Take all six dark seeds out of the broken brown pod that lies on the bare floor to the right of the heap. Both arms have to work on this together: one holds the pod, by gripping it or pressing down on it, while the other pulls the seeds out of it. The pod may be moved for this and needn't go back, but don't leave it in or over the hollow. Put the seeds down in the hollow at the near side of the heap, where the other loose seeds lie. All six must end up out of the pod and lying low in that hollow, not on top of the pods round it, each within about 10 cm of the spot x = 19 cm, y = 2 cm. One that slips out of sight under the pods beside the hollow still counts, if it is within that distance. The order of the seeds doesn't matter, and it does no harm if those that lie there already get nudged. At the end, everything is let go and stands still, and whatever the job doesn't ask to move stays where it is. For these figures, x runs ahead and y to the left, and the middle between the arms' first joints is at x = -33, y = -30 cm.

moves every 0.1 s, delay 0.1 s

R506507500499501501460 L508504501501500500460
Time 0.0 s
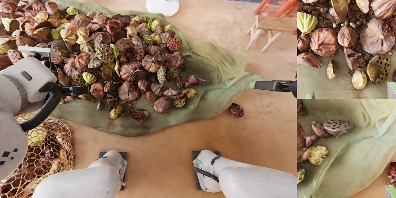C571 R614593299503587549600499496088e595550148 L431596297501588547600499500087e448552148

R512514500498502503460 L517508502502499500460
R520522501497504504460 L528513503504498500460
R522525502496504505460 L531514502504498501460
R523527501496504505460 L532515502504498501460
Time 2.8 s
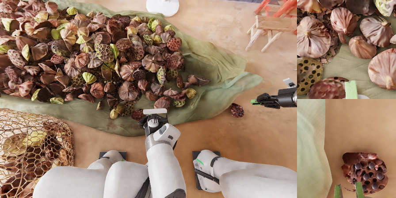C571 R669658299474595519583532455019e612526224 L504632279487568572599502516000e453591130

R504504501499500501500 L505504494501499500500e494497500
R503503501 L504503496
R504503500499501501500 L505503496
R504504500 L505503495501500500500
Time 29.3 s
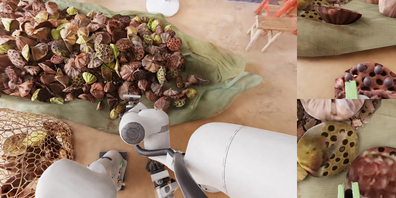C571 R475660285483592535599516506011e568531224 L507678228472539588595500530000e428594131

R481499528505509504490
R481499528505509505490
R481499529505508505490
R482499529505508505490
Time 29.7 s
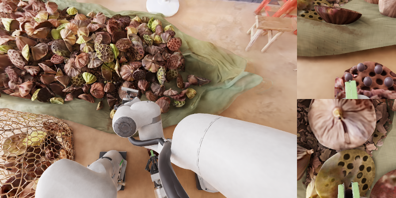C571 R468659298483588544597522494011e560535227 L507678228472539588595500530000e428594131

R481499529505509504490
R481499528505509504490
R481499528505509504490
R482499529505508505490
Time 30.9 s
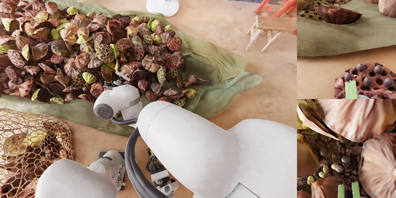C571 R451656330487575565585542469011e542550233 L507678228472539588595500530000e428594131

R494501505
R496501504501502501490
R495501504
R494502506501502501490
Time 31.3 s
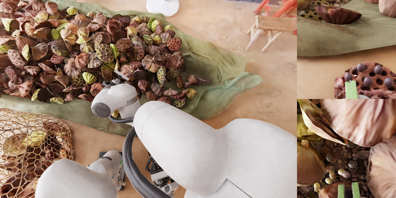C571 R449656333489573567583544466011e540552233 L507678228472539588595500530000e428594131

R494502505
R496502505500502501490
R496501504
R496502502
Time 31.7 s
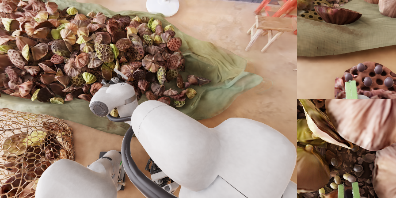C571 R448656335489573568582545465011e538554234 L507678228472539588595500530000e428594131

R497503499
R499503498
R499502498
R499502498
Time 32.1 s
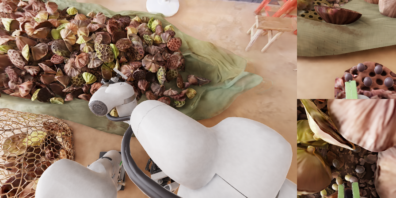C571 R447656336490572568582545464011e538555234 L507678228472539588595500530000e428594131

R499502498
R499502498
hold
hold
hold
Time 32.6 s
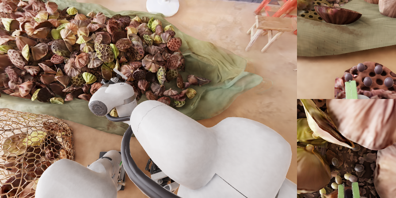C571 R447656336490573568582545464011e538555234 L507678228472539588595500530000e428594131

hold
R498505507 L501503500
R496510513 L502506500
R494515520 L502507500
R494516520 L501506500
R495512516 L500504499
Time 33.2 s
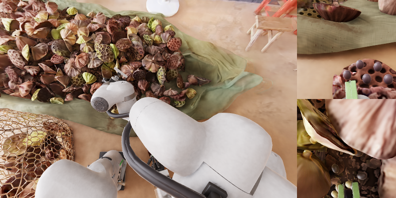C571 R446661341490573568582545464011e536560238 L507680228472539588595500530000e429595131

R495510512 L500504499
R496508509 L500505499
R497508508 L500505499
R498506507 L500506499
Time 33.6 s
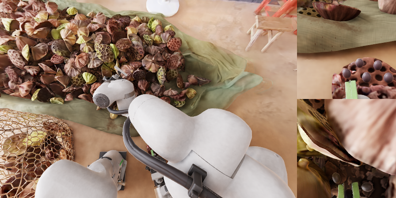C571 R445666346490573568582545464011e534565241 L507681228472539588595500530000e430595130

R498504505 L500506499
R498504504 L500508499
R498505505 L500509499
R498505506 L500511499
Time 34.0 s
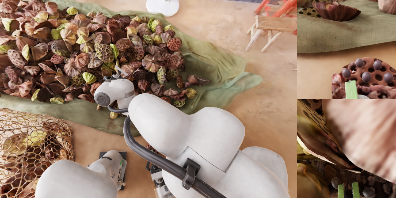C571 R445667348490573568582545464011e533567243 L507681228472539588595499530000e430596130

R498503504 L500511499
R498501501501500500514 L500511499
R499500500501500500509 L500511499
R500499501501501500509 L500511499
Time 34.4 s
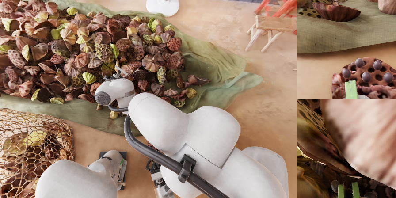C571 R444669349489573568582545464015e533569244 L507681228472538588595499530000e430596130

R500499501 L500511499
L500511499
L500511499
L500511499
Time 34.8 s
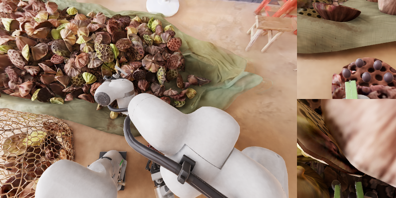C571 R444669349490573568582545464019e532570243 L507681228472538588595499530000e430596130

L500511499
L500511499
L500511499
L500511499
L500511499
L500511499
L500511499
L500511499
R501493494 L500511499
R502486487 L500511499
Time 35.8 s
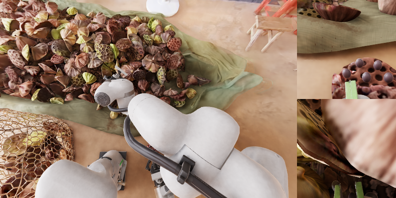C571 R444669349490572568582545464019e533568242 L507681228472538588595499530000e430596130

R507474473 L500511499
R511468464 L500511499
R515476462497498499500 L500511499
R518486466495497498500 L500511499
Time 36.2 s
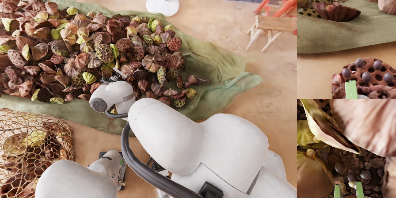C571 R446658338490572568582545464019e536559236 L507681228472538588595499530000e430596130

R513497483496498499500 L500511499
R512500482496497499500 L500511499
R514503476495496498500 L500511499
R521503467493495498500 L500511499
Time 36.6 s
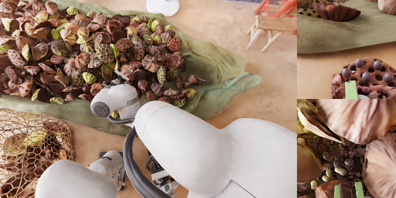C571 R451657329489576564584541465019e542550233 L507681228472538588595499530000e430596130

R521500469493495498500 L500511499
R520503470493495497500 L500511499
R520505469492496497500 L500511499
R520503469492496498500 L500511499
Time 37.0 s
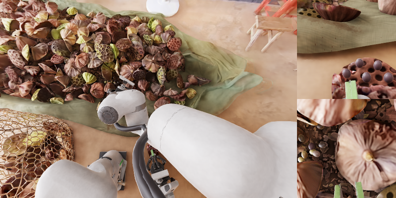C571 R459658317488582556588535467019e550542230 L507681228472538588595499530000e430596130

R521502469493495498500 L500511499
R520502469493495498500 L500511499
R520503469493496498500 L500511499
R520503469492496497500 L500511499
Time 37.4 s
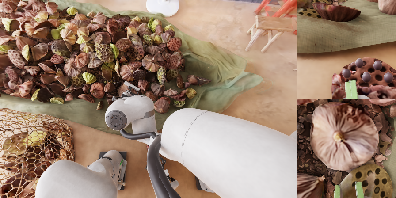C571 R467659304488587547591529470019e557537228 L507681228472538588595499530000e430596130

R521503470493495497500 L500511499
R520502469493495498500 L500511499
R520502469493496498500 L500511499
R520503469492496498500 L500511499
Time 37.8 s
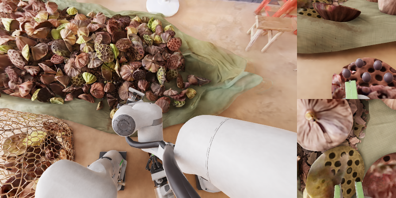C571 R475660292489592538594522473019e565532226 L507681228472538588595499530000e430596130

R520502470493495498500 L500511499
R520502470493495498500 L500511499
R521502469493496498500 L500511499
R520502469493496497500 L500511499
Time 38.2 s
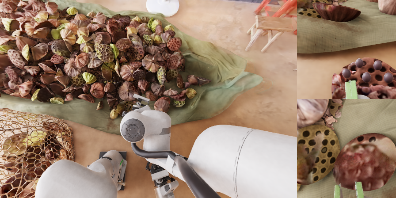C571 R483661280490595528596517477019e572529222 L507681228472538588595499530000e430596130

R520502469493495497500 L500511499
R520502469493495498500 L500511499
R520502470493496498500 L500511499
R520502469493496498500 L500511499
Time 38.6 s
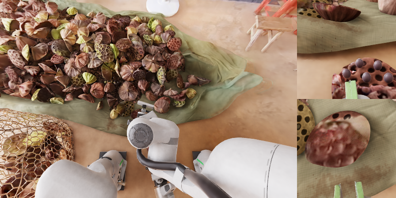C571 R491663268492598518598511482019e578526219 L507681228472538588595499530000e430596130

R519502469493495498500 L500511499
R520504470493495498500 L500511499
R520506470493495497500 L500511499
R519510471493495497500 L500511499
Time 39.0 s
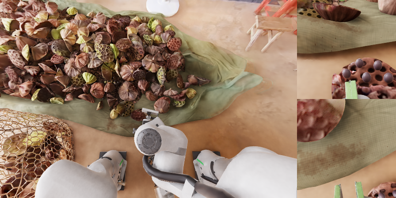C571 R499664256495600509599506488019e584525215 L507681228472538588595499530000e430596130

R517513474493496498500 L500511499
R511509484495498500500 L500511499
R507508488496498500500 L500511499
R507509488497497499500 L500511499
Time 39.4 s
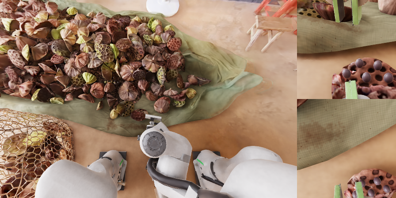C571 R504669247498600500600502492019e585524214 L507681228472538588595499530000e430596130

R509511487497498499500 L500511499
R506509491497498500500 L500511499
R504505495 L500511499
R502505496 L500511499
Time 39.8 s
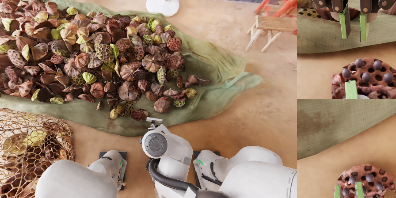C571 R507672243500600496600500495019e584525214 L507681228472538588595499530000e430596130

R502505495499499500500 L500511499
R503506494498499500500 L500511499
R503505495 L500511499
R503505496498499500500 L500511499
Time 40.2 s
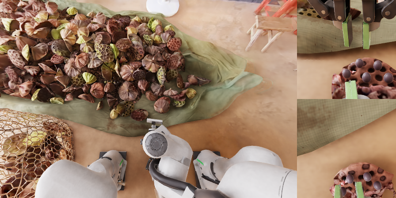C571 R508674241500600495600499496019e583525215 L507681228472538588595499530000e430596130

R503505495 L500511499
R501503497 L500511499
L500511499
L500511499
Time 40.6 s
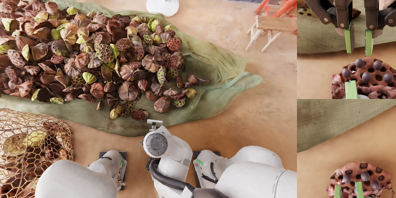C571 R509676240501600493600499497019e582525215 L507681228472538588595499530000e430596130

L500511499
L500511499
L500511499
L500511499
L500511499
L500511499
L500511499
L500511499
L500511499
L500511499
R499507501 L500511499
R499513502 L500511499
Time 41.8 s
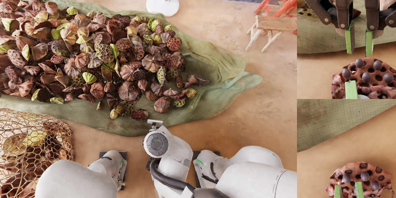C571 R509676239500600493600499497019e582525215 L507681228472538588595499530000e430596130

R499517502 L500511499
R498515501 L500511499
R497511500 L500511499
R498511500 L500511499
